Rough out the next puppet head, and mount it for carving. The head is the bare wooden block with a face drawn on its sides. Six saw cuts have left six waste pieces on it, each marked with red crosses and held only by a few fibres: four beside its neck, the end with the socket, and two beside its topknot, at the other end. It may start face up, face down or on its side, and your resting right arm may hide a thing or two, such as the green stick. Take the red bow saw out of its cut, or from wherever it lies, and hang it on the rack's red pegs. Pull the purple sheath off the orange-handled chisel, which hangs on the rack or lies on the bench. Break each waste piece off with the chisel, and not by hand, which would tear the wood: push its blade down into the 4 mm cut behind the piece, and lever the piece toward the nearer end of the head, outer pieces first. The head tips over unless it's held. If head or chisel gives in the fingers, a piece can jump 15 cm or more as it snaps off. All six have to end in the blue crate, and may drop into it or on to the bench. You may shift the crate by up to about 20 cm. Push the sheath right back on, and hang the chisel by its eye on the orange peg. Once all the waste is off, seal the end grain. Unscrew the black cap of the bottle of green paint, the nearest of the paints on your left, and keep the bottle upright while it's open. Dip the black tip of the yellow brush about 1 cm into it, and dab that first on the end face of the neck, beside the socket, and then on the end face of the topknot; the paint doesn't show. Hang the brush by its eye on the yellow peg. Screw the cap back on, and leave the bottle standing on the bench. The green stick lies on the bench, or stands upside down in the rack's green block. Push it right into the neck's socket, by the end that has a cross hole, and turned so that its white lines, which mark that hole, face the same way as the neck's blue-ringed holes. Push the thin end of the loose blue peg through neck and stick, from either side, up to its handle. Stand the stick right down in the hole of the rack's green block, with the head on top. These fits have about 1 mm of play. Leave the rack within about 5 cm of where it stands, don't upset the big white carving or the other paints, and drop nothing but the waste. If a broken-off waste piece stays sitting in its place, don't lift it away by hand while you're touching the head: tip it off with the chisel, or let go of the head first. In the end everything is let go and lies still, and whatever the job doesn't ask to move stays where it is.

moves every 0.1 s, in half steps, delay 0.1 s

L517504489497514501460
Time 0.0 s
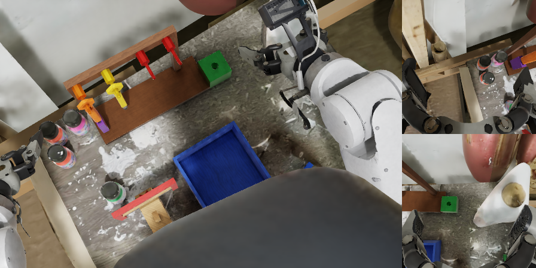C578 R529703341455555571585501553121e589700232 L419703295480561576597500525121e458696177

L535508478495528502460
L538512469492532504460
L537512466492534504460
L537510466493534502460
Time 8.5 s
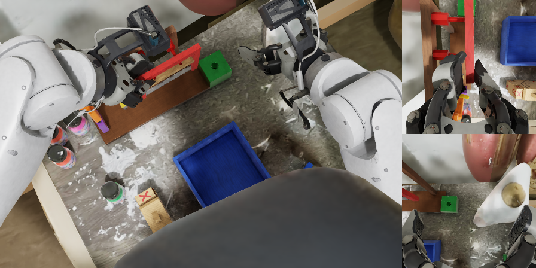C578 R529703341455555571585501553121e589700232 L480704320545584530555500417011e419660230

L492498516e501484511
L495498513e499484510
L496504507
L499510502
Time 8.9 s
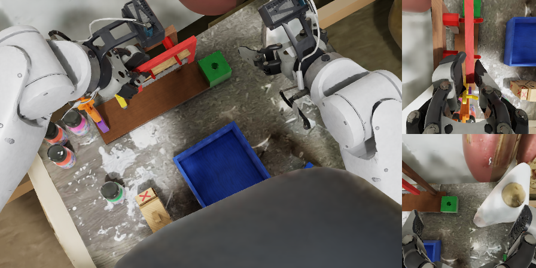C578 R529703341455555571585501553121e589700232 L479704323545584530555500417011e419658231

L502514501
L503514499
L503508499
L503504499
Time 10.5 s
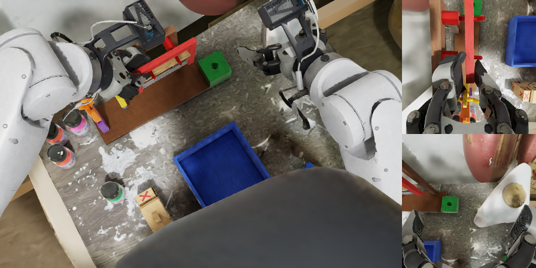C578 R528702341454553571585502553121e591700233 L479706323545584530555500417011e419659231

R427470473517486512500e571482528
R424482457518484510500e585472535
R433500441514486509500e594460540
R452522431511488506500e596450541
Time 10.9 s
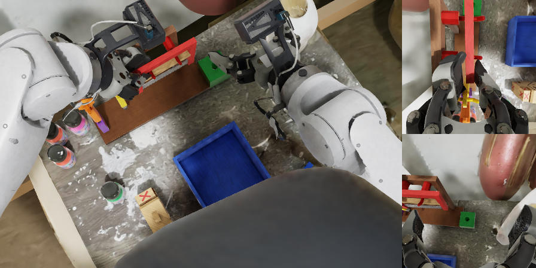C578 R514695336444538574581504559121e604695239 L479706323545584530555500417011e419659231

R478542427508492501500e591442542
R502556431504494495500e582440538
R519558439501496490500e567442533
R526548454501500490500e549452525
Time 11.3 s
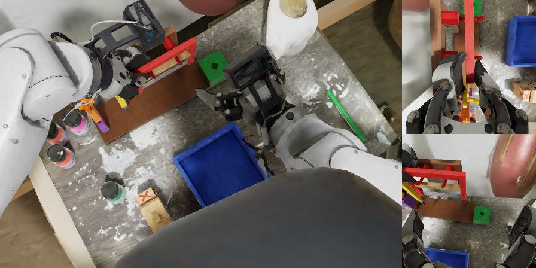C578 R511702323441533574579503562121e620685246 L479706323545584530555500417011e419659231

R520530471500500494500e529470514
R509514486e513486506
R501504496
hold
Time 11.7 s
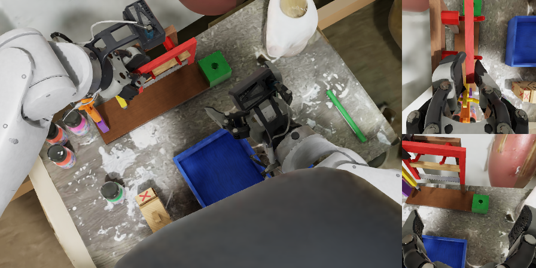C578 R514708318442535574579500562121e626680249 L479706323545584530555500417011e419659231

hold
hold
hold
L500500500500500500514
L500500500500500500514
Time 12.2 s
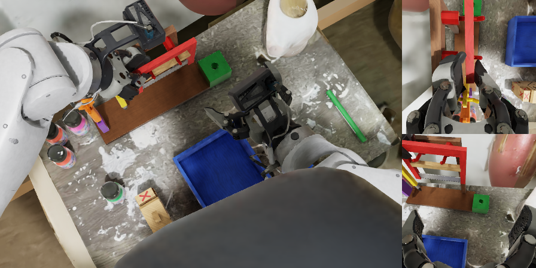C578 R514708318442535574579500562121e626680249 L479706323545584530555500417011e419659231

L500500500500500500511
L497500501
L498500499
L500500500
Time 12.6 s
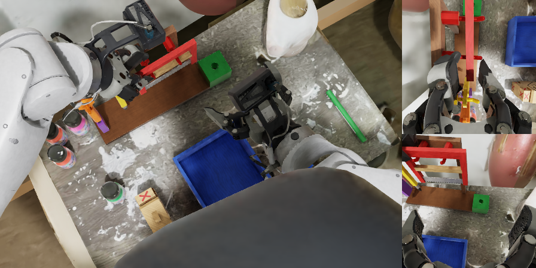C578 R514708318442535574579500562121e626680249 L479706323545584530555500416023e419658231

hold
L492470497
L487442494
R477504492502500501460 L480446472508494496500
R455508485502500501460 L478470448513490492500
R451510481497498501460 L479492444510492491500
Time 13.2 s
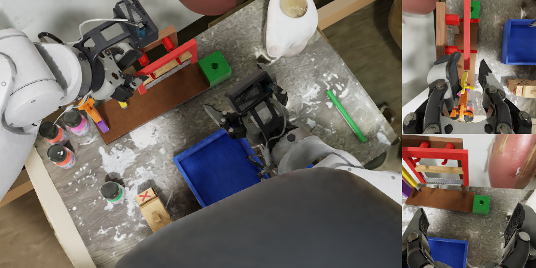C578 R511708317443535574579499561099e624682249 L477697319546582534557501418023e415657227

R445508481499498502460e449542487 L481506443510490489500
R435508480500500500460e436548483 L479518438513488487500
R425512472497500503475 L475528430513488487500
R451504483499500504490 L484520454506492494500
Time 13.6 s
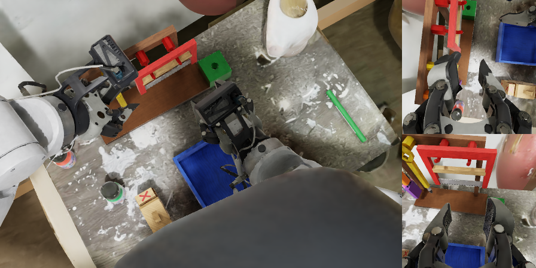C578 R500710314443535574579498562042e613689248 L473698308550574545564504423023e407661209

R453508484 L479530461506492494500
R440510484 L473536461512490489500
R426512477e428534475 L462554449510488489500
R453506484e452524469 L476536466504492493500
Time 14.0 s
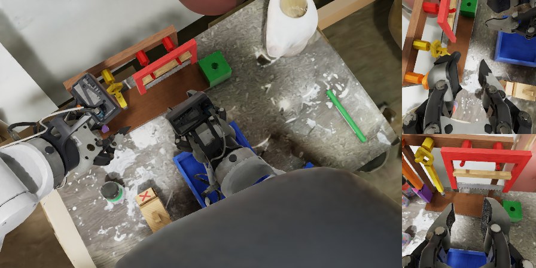C578 R489712310442534574579499562037e603695247 L469704300552566554569505428023e404661193

R453510484 L474540472504492495500
R441514486500500500500 L469544474510490491500
R426514481 L460562463508490490500
R453506488e453512476 L470544475504492495500
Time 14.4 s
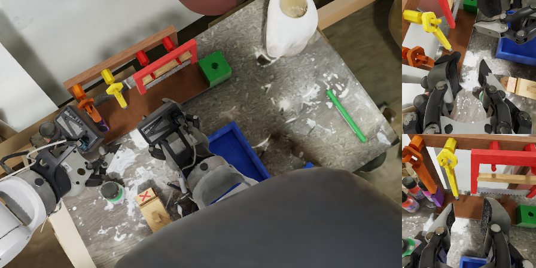C578 R478715307442534574579499562037e592699243 L464711294553558562573505432023e403660182

R452506492e452510473 L470544477504492495500
R441516493499500504500 L466548476510492491500
R425518489 L454566467508488490500e511508461
R452510492 L470548477502492494500e510510476
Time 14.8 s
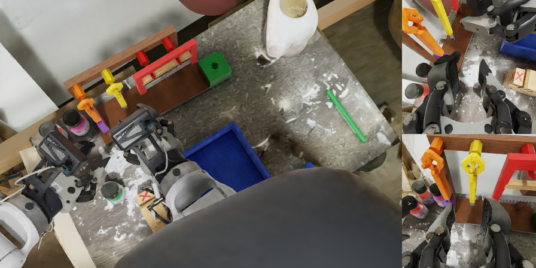C578 R467717306441533574578499562037e581701240 L458720290553550568577505437023e403659175

R461504495 L472544478502492494500
R463506498e459500484 L469542479509492492500
R460506495e458500481 L465554473504492493500
R468508495 L474546478504492493500
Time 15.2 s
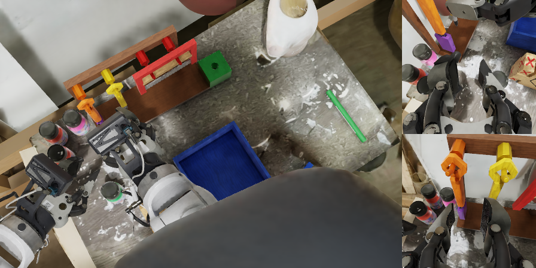C578 R459719305441533574578499563037e573701239 L452728286551544574581504441023e405661171

R482506498 L485526489501496496500
R493500502 L487524489501498498500
R497498501 L484520490503496497500
L486524487501496496500
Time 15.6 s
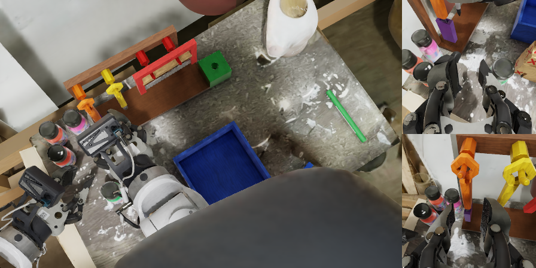C578 R455720304441533574578500563037e569701238 L449733284551540576583503444023e406662170

Re496500486 L489520490
Re495500484 L490516492501498498500
L492514493
L492516493501498498500
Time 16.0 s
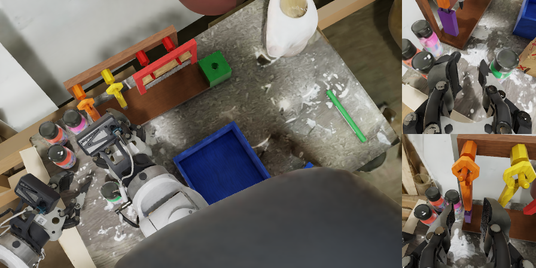C578 R455720304441533574578500563037e569701237 L447736282550538578584502445023e407664170

L489514494503496499500
L492514493
L496510494
L497504497
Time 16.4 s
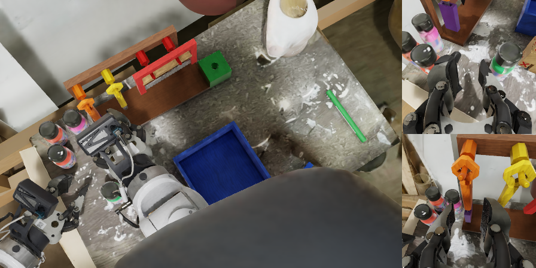C578 R455720304441533574578500563037e569701236 L446738281549536579584502446023e408664169

L496502499
hold
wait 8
R489508513
R478516526
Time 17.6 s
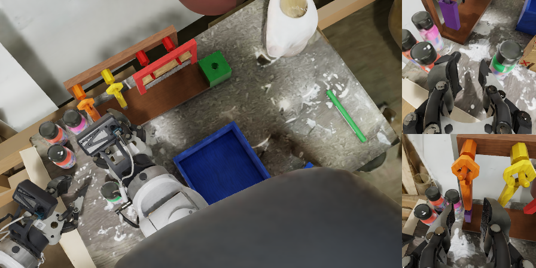C578 R455720305441533573578500563037e568700236 L446739281549537579585502447023e408664169

R473516535
R473514535501500498500
R481508525
R488502517
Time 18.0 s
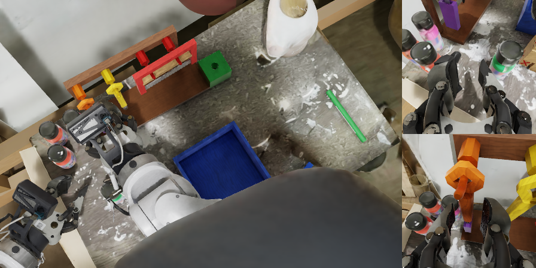C578 R450724310441534573578499563037e563700239 L446739281549537579585502447023e408664169

R493498508502500501464
R496498505502500501464
R499498502502500501478
R499498502500500500486
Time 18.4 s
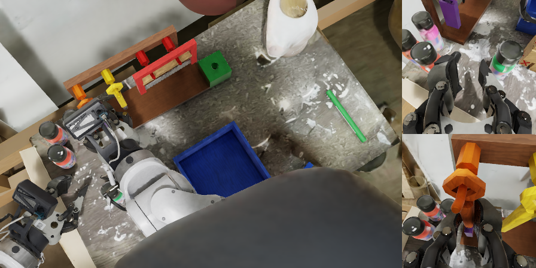C578 R449724312441533574578499563015e562699240 L446738281549537579585502447023e408664169

R499498502500500500486
R499498502500500500486
R500494500 L489512488504496495531
R501490498 L479522474510492491531
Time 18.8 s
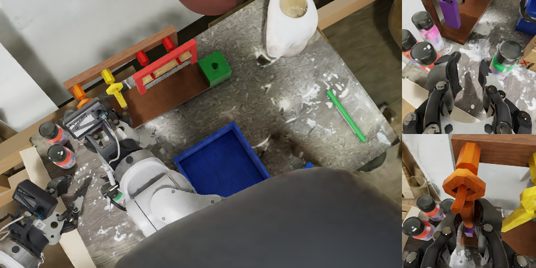C578 R449724312441534573578499563015e562699240 L445738281549535580585502447029e408665169

R506490489502496501490 L477534463508490490519
R509494480502492501490 L477536463508490490500
R513494475500486500490 L486524478504496495500
R513488473500482500490 L497512490
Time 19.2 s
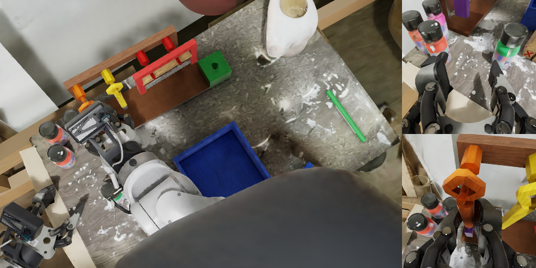C578 R450723309438533571575499566015e565700240 L440743275546527585588500452053e411667168

R517490463500476500490
R517494449500468500490
R500510443499468497490
R482524441496472494490
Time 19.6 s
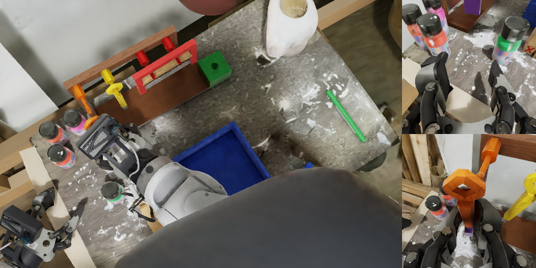C578 R452721300425534558561500579015e574701241 L440744274546527585588499452053e411668167

R477520450495480496490
R472516457499484497490
R468518457501486498490
R465516459500488500490
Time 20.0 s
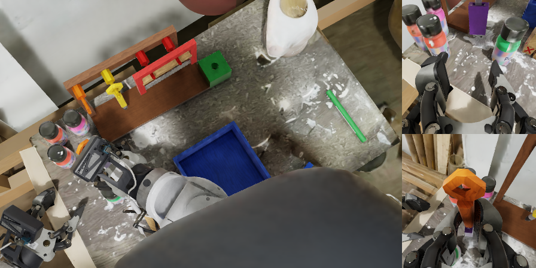C578 R448726290419537545549500587015e576701242 L440744274546527585588499452053e411668167

R471512467499490502490
R483506482500494500490
R486502487502498501490
R484502486
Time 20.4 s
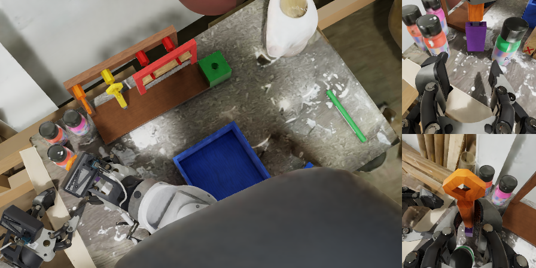C578 R443728284417537541544501590015e573701242 L440744274546527584588499452053e411668167

R482504483503500503490
R486502487
R490504486501500503490
R489502488
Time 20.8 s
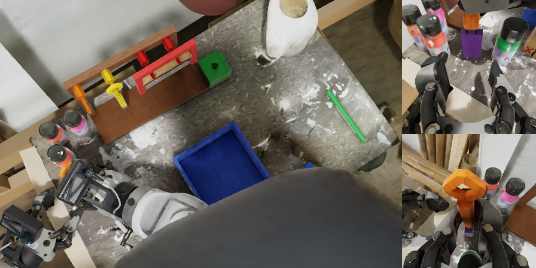C578 R441729282416535542544500590015e571701241 L440744274546527584588499452053e411668167

R489504488501500503490
R489502488
R494502492
R498500495
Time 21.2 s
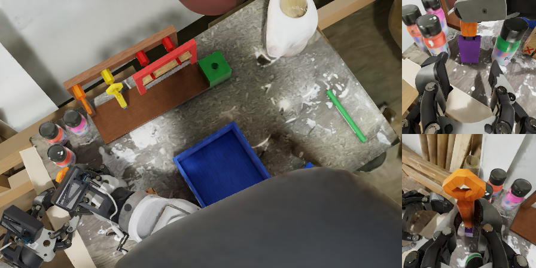C578 R439730280416534542544500590015e570701240 L440744274546527584588499452053e411668168

hold
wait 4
L509504518
L518508534
L523510544
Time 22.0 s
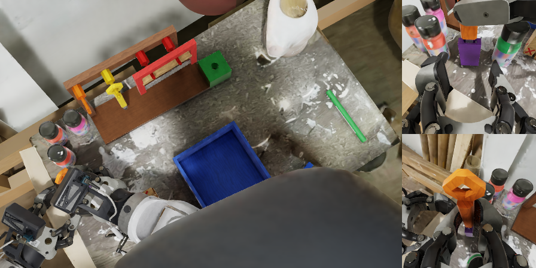C578 R439730279416534542544500590015e570701239 L441744276546527584588500452053e412669169

L521510543502500501500
L515506530
L507506517
L500506506500500500460
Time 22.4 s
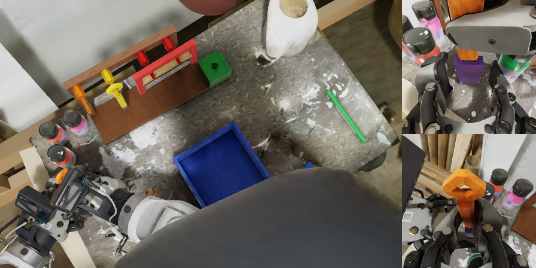C578 R439730279416534542544500590015e570701239 L445745283546526585588500452053e414673173

L499504502500500500460
L500502500500500500460
L500502500500500500467
L500502500500500500467
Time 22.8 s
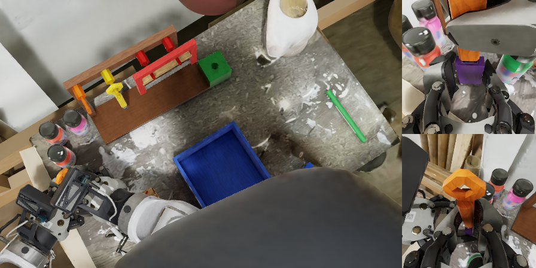C578 R439730279416534542544500590015e570701239 L445746284546526585588500452034e414674173

L500502500500500500467
R500488500
R500478500
R498470499
R498466499 L497504501
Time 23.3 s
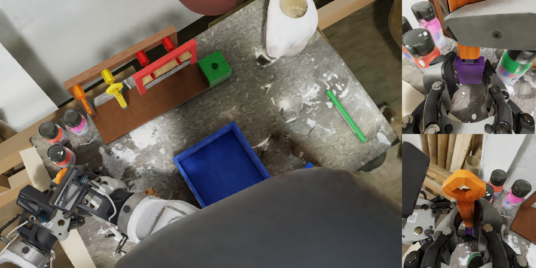C578 R439728279416534542544500590015e570701240 L446746284547525585588500452034e414674173

R497458501
R497456501
R497458501
R499466502 L500504500
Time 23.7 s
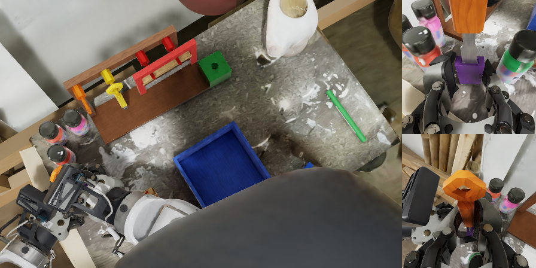C578 R439721279416534542544500590015e570700240 L445746284546526585588500452034e415674173

R502476501 L500506500
R502482501 L500506500498500499490
R499484502 L502504501
R499484502 L502504501
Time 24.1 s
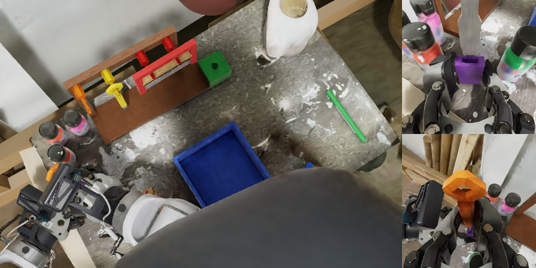C578 R439716279416534542544500590015e570700241 L445747284546527585588500452034e415674174

R499484502 L502506501
R500490500 L502506501
R499496502 L502508501
L502504501
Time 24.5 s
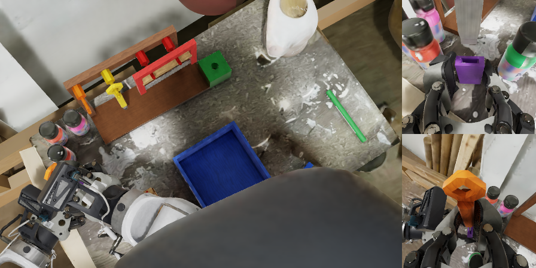C578 R439714279416534542544500590015e569700241 L445749284546527585588500452034e415675174

hold
hold
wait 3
R531498502506490502490 L500500500500500500521
R559496505511480504490 L500500500500500500521
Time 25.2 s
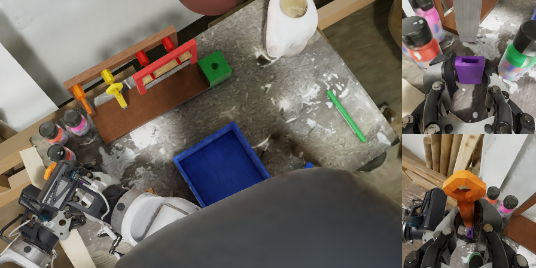C578 R439713279415533540543499590015e571700242 L445749284546527585588500452035e416675175

R551502513508488501490 L500500500500500500517
R552504514506488500490 L491494482
R561496506509480505490 L480490466
R575500515511480504490 L476488458
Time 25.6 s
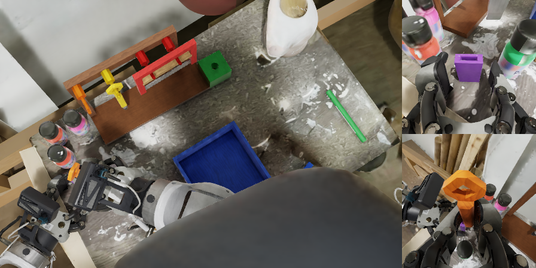C578 R449712280409528531531495595015e584699246 L444749282546527584588500452053e415674174

R578504514510480501490 L493476472500510500521
R578500514511478504490 L510466484502520501521
R576500513511480504490 L513462492504522501513
R576502513512480502490 L518462498502524501500
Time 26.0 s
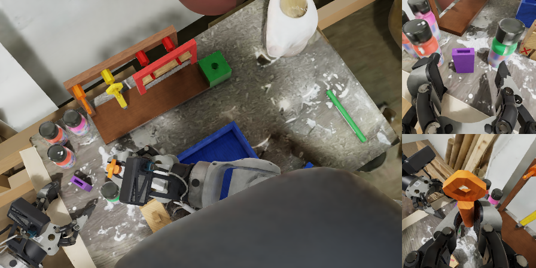C578 R463711281404523517515489598015e600695252 L444744276554526580583500444073e411669171

R577500509512478502490 L522462503502524501500
R577500509512480502490 L523462508504524501500
R576500507512480502490 L523464506506524502500
R576500501512480502490 L521464507505524504500
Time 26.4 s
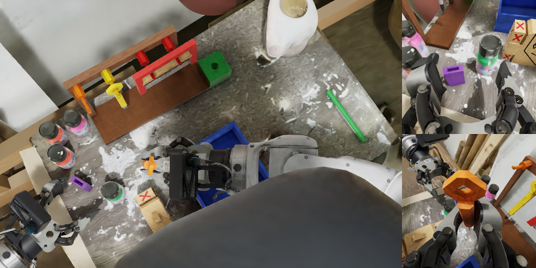C578 R478710282402519503500481598015e614686257 L449737276567526569571501430074e408667174

R578498501512480502490 L521466505503524503500
R577498497512480502490 L521468505504524506500
R578498495513480500490 L521470505504524508500
R577500492513480500490 L521470505504524506500
